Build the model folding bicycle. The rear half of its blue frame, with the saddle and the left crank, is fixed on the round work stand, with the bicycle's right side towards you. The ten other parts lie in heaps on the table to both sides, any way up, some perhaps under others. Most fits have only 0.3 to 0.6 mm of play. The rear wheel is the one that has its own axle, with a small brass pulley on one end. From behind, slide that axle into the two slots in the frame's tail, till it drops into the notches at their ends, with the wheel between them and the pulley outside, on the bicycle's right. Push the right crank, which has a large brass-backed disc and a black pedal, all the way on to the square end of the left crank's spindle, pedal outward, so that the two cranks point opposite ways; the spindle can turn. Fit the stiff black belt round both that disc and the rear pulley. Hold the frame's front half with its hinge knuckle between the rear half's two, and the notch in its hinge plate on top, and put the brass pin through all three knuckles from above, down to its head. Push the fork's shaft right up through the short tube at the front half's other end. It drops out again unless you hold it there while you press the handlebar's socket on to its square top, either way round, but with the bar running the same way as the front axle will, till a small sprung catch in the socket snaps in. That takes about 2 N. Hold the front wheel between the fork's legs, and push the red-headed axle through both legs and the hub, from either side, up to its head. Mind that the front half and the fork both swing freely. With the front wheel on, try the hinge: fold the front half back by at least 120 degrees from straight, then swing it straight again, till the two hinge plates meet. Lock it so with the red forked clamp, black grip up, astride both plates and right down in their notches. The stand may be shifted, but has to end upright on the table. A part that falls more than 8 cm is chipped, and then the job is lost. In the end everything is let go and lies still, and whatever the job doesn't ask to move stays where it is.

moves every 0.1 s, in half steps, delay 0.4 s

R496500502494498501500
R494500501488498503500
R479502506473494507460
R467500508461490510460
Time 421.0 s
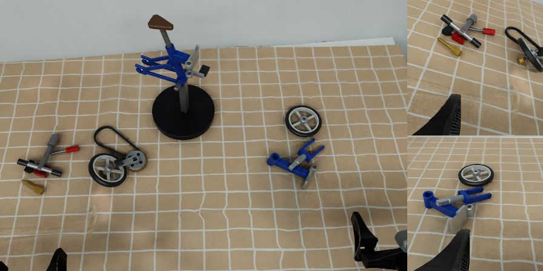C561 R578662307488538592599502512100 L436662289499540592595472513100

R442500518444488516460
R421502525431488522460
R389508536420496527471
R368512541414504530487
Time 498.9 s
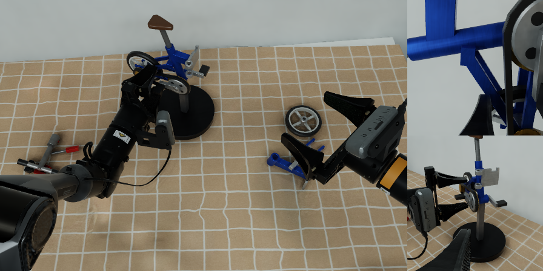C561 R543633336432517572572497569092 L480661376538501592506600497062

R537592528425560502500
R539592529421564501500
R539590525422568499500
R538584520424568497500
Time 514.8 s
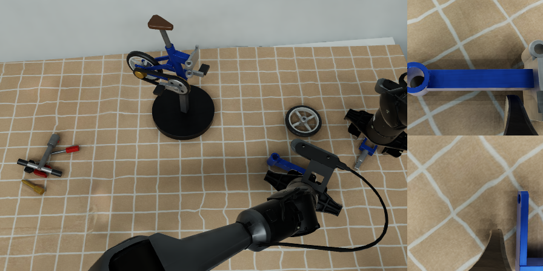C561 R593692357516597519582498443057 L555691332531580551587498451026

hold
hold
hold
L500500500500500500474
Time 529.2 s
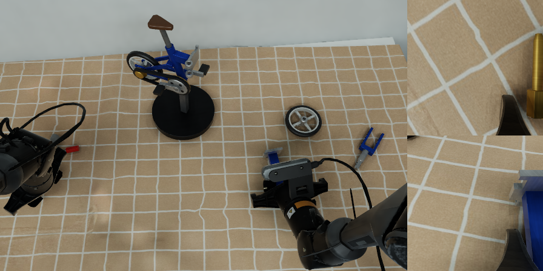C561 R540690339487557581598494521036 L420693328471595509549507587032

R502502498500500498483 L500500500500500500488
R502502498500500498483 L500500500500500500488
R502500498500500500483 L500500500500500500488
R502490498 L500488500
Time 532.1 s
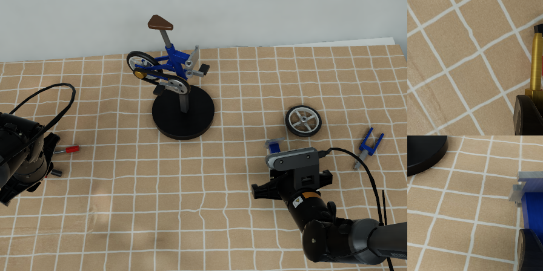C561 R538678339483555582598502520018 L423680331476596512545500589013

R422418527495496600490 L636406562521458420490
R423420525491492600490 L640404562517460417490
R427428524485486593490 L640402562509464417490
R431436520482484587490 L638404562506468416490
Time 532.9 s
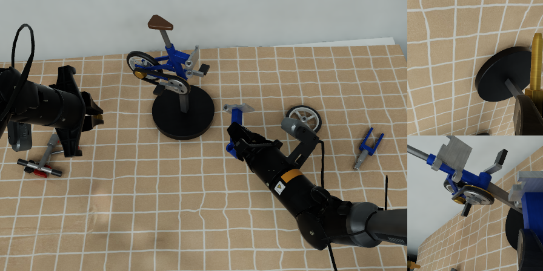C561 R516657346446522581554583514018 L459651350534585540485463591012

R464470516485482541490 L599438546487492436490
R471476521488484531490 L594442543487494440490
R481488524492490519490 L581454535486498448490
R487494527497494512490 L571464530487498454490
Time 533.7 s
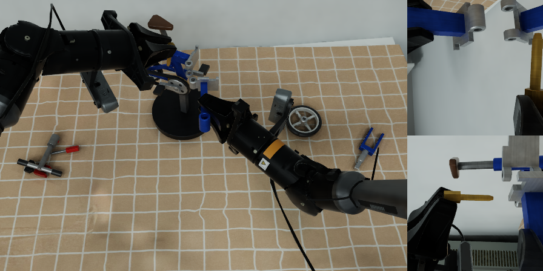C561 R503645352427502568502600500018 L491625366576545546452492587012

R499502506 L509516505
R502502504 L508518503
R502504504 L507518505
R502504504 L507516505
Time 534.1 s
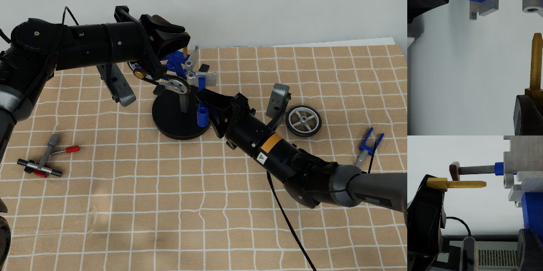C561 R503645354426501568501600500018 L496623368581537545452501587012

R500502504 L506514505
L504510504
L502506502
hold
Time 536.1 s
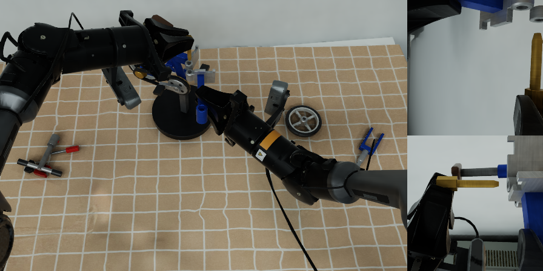C561 R502644355426500567501600501018 L497626369582537544451503587012

hold
R500500504
hold
R500500504
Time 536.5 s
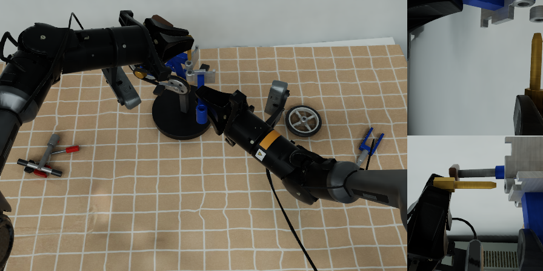C561 R502645356426501568502600501018 L497626369582537544451503587012

R500500504
hold
hold
hold
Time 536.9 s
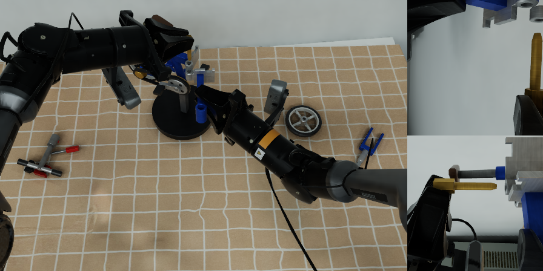C561 R502645356426501568502600501018 L497626369582537544451503587012

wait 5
R499500506
R499500510
R496500514
R496500514
R497500508
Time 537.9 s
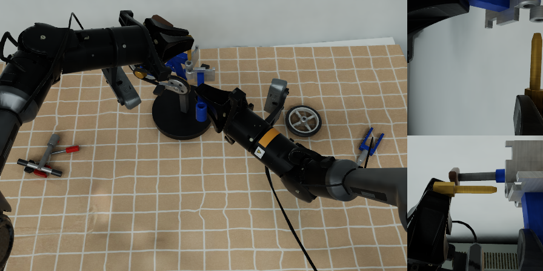C561 R502645357427501568501600500018 L497626369582537544451503587012

hold
hold
hold
L498506500502494500490
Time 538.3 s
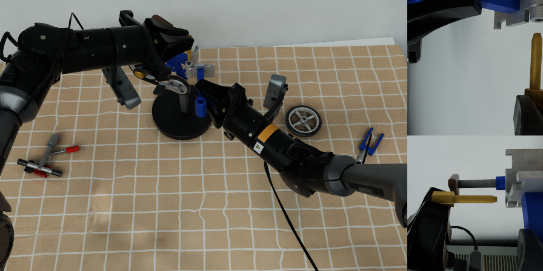C561 R502645359427501568501600500018 L497626369582537544451503587012

L496510500502486500490
L498508500504488500490
L498496500504494500490
L500492498
L500492498
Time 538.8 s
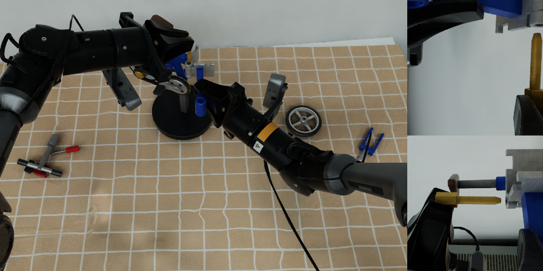C561 R502645359427501568501600500018 L497627369581537546450504586012

L500492498
L500492498
L500494498
L500494498
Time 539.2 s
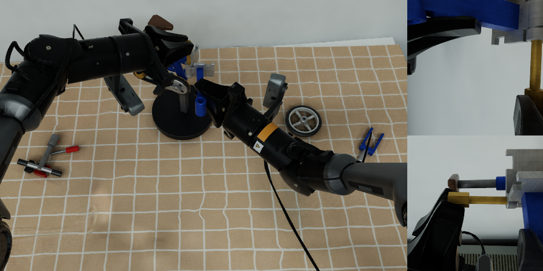C561 R502645359427501568501600500018 L497629369579537549447503584012

L500496498
hold
L500502500
L500506500
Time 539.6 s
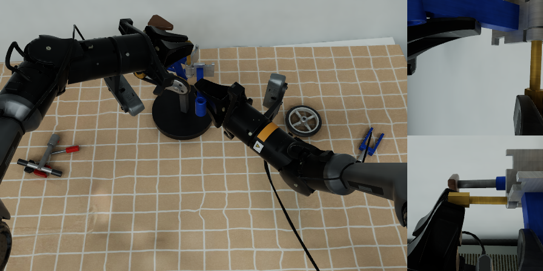C561 R502645359427501568501600500018 L497629369579537549447503584012

L500504500
hold
hold
hold
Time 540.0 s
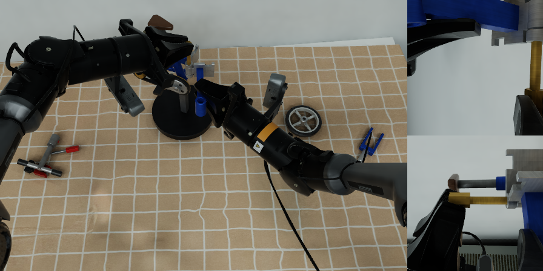C561 R502645359427501568501600500018 L497629369579537549446502584012

L500506500
L500512500500500502490
L500514500
R500496500500500500514 L500512500
R500494500 L500512500
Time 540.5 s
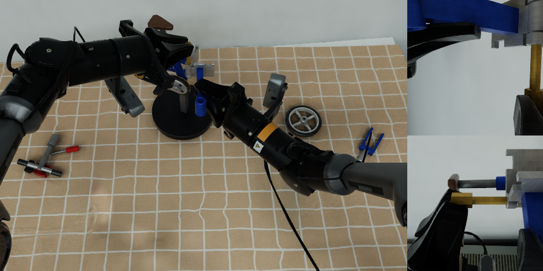C561 R502645359427501568501600500018 L497630369579537549447502584012

R500494500 L500516500
R500496498500500500490 L500516502
R500500498500500500489 L500520502
R500500498500500500494 L500524502
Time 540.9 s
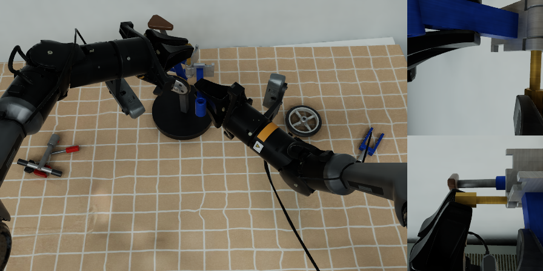C561 R502645359427501568501600500024 L497631369579537549446502584012

L500522500
L500524502
L500526502
L500524502
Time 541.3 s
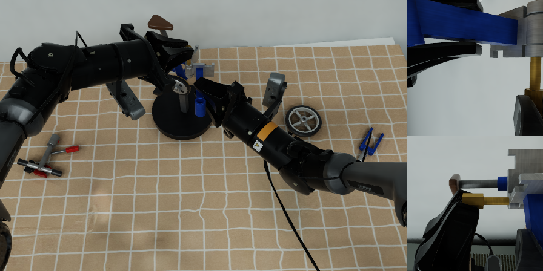C561 R501644359427501568501600500020 L497632369579537550446501584012

L500528502496500502490
L500532502494500501490
L500532502
L500530502
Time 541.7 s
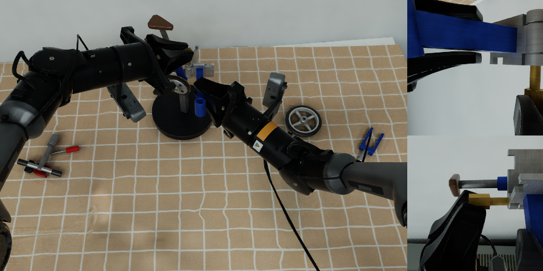C561 R501644359427501568501600500020 L497633369579536550446501584012

L500528504
L498524504
L498522504
L498518504
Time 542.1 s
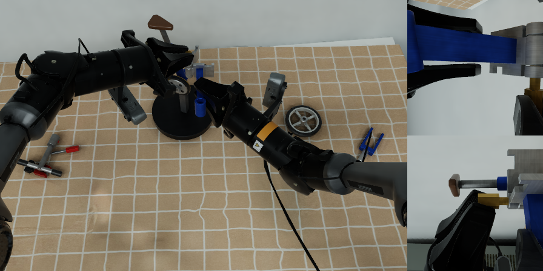C561 R501645359427501568501600500020 L497635369578537550446501584012

L498516504
L498516504
L498516504
L498514502
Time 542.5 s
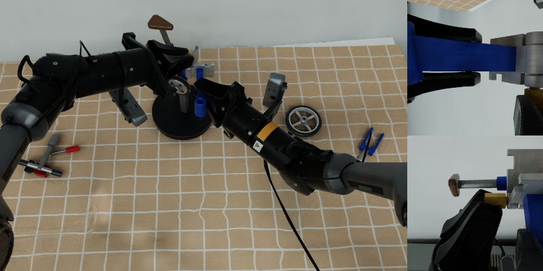C561 R501645359427501568501600500020 L497637369578537550446501584012

L500514502
L500512502
L500512502
L500510502
R500498500500500500533 L500504500
R500498500500500500533 L500498500500498500490
R500500500498500500520 L500494500
R500506502 L500494500502498500529
R500506502 L500496498500500500529
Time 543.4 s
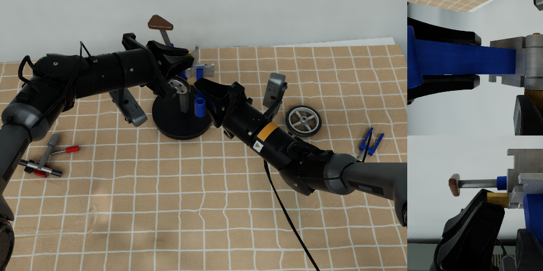C561 R502644359427500568501600501026 L497637369578537550446502584012

R500506502 L500496498500500500522
R500506500 L502490498
R500506500 L502488498
R500504500 L500488498
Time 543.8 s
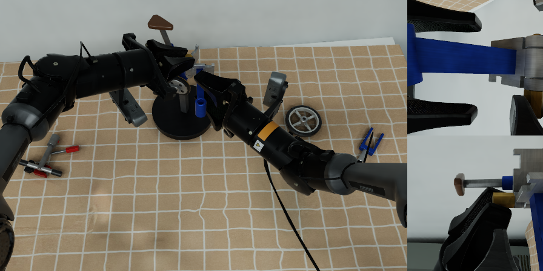C561 R502643359427500568501600501052 L497637369578537550446502584027

L500488498
L502488498
L500488498
L500488498
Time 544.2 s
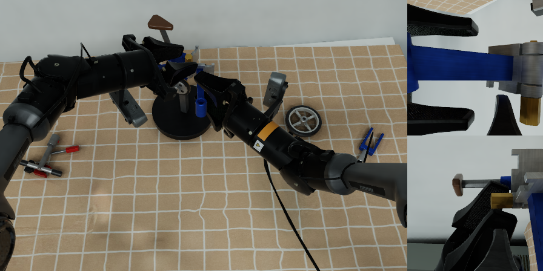C561 R502644359427500568501600500052 L496638369578538550445502584039

L500490498
L500490498
L502494498
L502496498
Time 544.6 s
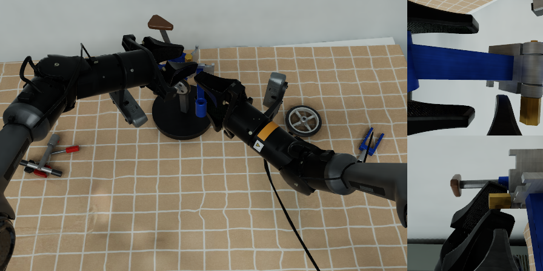C561 R502644359427501568501600500052 L496638369578538550445503584039

hold
hold
hold
hold
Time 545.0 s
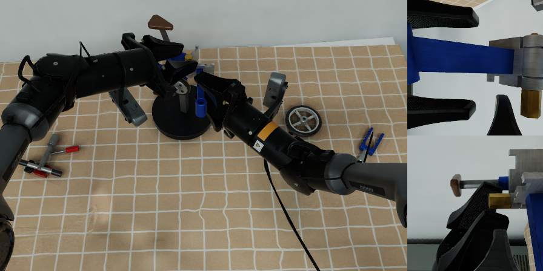C561 R502644359427501568501600500052 L496637369578537550445502584039

R502500498 L494500499
R504500496 L490500499
R511500489 L483496494
R520500482 L479496488
R533502474502500498500 L462500480498496504500
R544502469502502498500 L451506474497492506500
R560508471501506488496 L431524470495482509483
R571516476499510476500 L417540470492472513483
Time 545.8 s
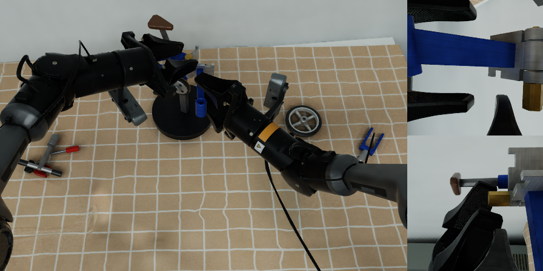C561 R502644358426501568501600500052 L496636369578537551445501584039

R594532489495518457500 L397566470490460521491
R609552496490522443500 L381584470489450527500
R631570503484526428500 L369596467490446533500
R644580504477526419500 L363602464490444537500
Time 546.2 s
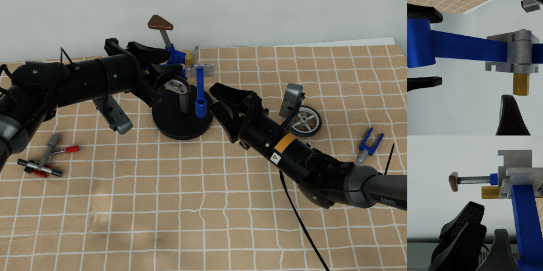C561 R510645353428504569505600499050 L489635364574540554441501581028

R655584501469524416500 L361602462489446541500
R661586498461524415500 L360602460489448543500
R659584498455520418500 L364600458489452543500
R655576498450516424500 L368598457487454543500
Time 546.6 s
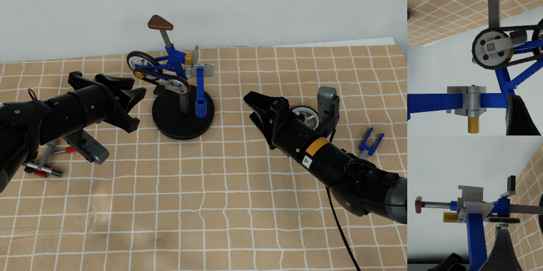C561 R528651353441528576534594491049 L471647358552552568422496563023

R645566496445512433500 L372594457485458545500
R638564494440510441500 L374590457485460547500
R624564492437510453500 L388584459483466544500
R616564489434510460500 L402580461481472540500
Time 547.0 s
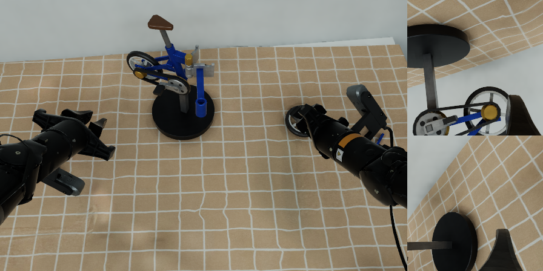C561 R553664353473564571569565468049 L451663351519564574411479541023

R598554489441506469500 L427564468482480530500
R584546487446504476500 L447550474485486522500
R560536489459502485500 L468536480488492515500
R541528491471502491500 L482530484491496509500
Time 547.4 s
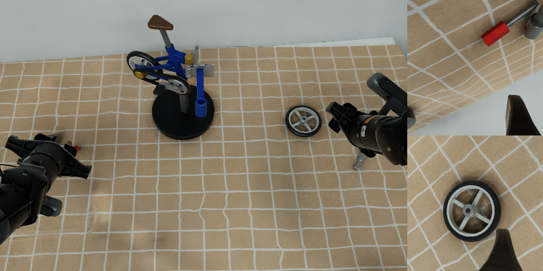C561 R575672353501587549581528448049 L432674345487569571411460523023

R521518492482502496500 L489526487491498505500
R509512495490502499500 L493524487492500503500
R502510496494500499500 L493524487494500501500
R502510498 L493524487494500503500
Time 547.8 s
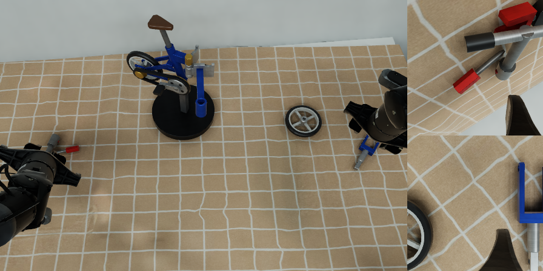C561 R588678352514596524581503442049 L425678343475570567415451519023

R502508498 L495520489494500501500
R500508498 L496510496
R500506498 L498504498
R500504498
